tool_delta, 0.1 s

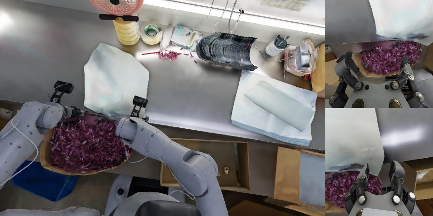R -57 1037 141, 10 94 33, 95 0 -30, 60. L -358 920 165, 5 96 26, 98 1 -21, 120. Camera 1071, 6 98 19, 100 -6 0

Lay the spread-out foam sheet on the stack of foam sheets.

R498501506500500500501 L500500500500500500501
